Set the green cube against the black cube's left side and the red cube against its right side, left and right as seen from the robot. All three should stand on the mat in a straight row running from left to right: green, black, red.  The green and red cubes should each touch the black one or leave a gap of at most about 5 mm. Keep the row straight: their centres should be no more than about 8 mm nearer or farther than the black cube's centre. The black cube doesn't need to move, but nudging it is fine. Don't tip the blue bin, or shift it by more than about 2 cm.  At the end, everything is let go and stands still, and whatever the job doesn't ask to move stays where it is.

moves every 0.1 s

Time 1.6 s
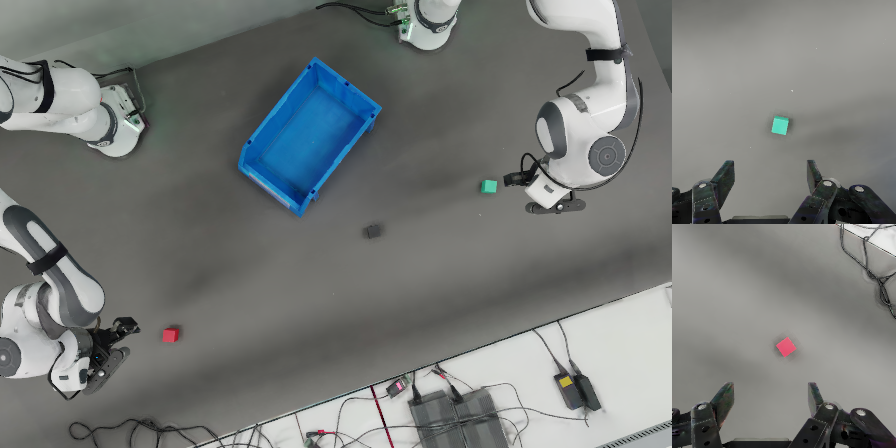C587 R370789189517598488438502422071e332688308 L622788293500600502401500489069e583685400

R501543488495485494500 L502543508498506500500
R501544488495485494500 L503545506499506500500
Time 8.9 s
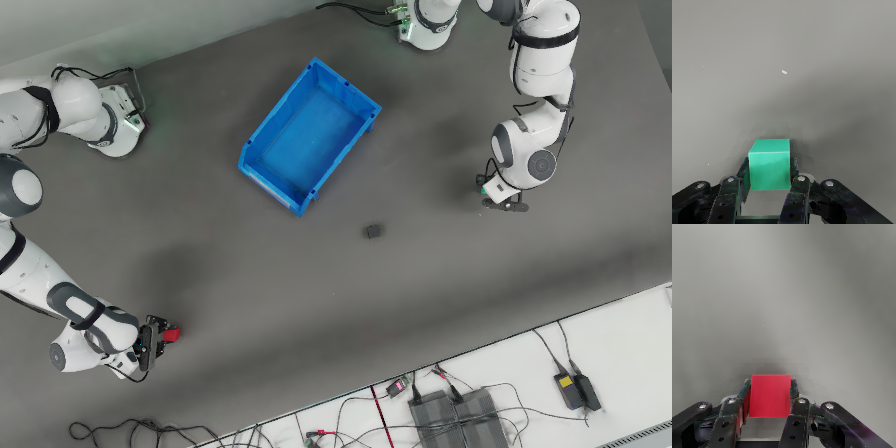C587 R376847181543590498493501400035e330714273 L622848298500600500401500511035e593699376

R500503500 L501506497
R499503501 L501506497
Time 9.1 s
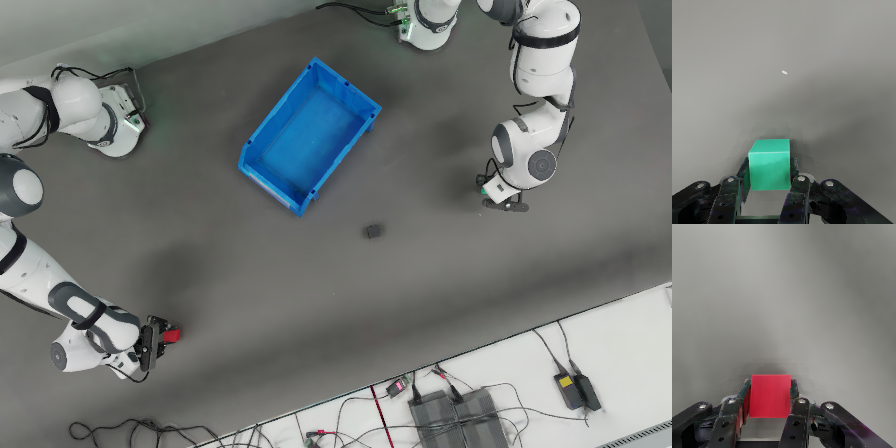C587 R377847181543590497493500400035e331714273 L622848298500600500401500511035e593699376

R498503502 L501506497
R498503502 L501506498
R498503502 L501506498
R497503502 L501506498
R497503502 L501506498
R497503502 L501506498
R497503502 L500506498
R497503502 L500506498
R497503502 L500506498
R503492505 L499497498
R509480507 L497487497
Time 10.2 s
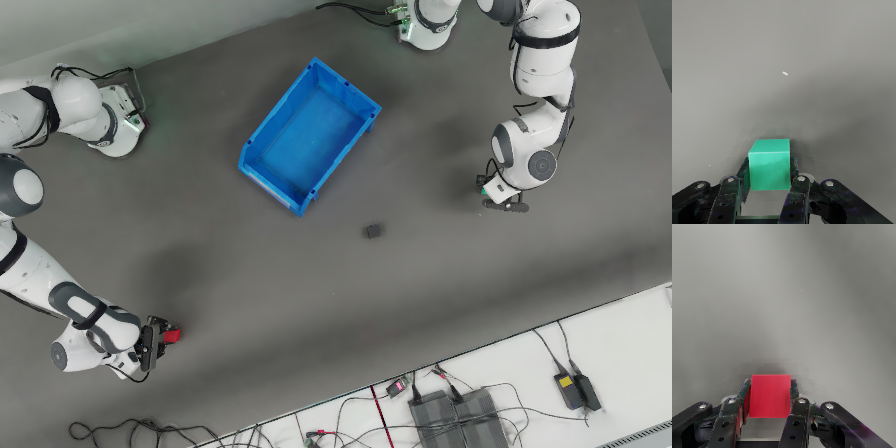C587 R377847180543590497493500400035e331714273 L622848298500600500401500511035e593699376

R521474512500499501490 L490479495501504500490
R531468517 L483472494501508500490
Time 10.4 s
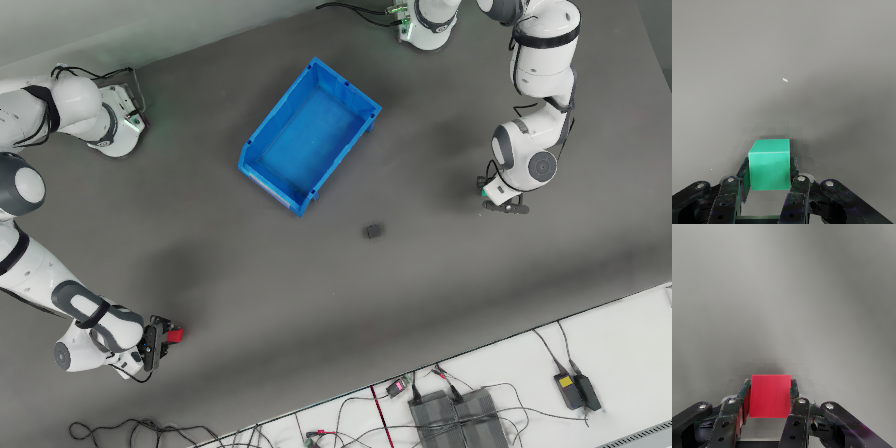C587 R381846181543590497493500400035e332713274 L622846296500600499401500512035e593699376

R536466520500498501490 L478466496501511500490
R539468523501497501490 L474464497502514500490
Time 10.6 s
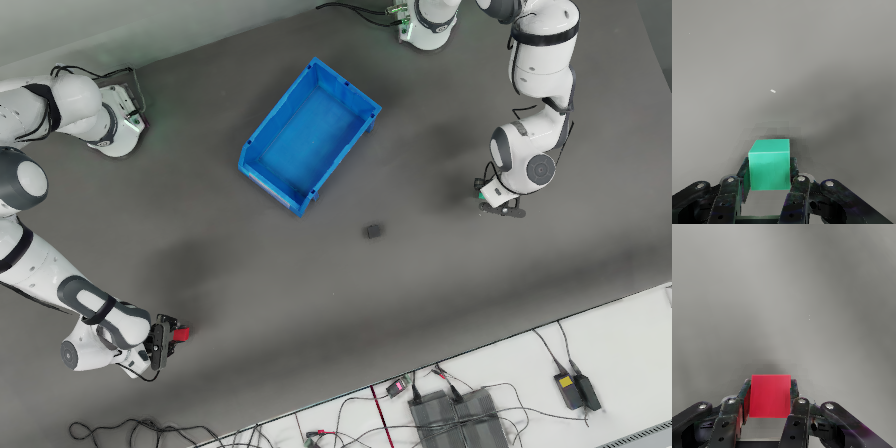C587 R387842183543590497494500400035e335712275 L618844293499600499402500517035e592698377

R539472525501497501490 L471465498502515499490
R538476525501497501490 L470467498502516499490
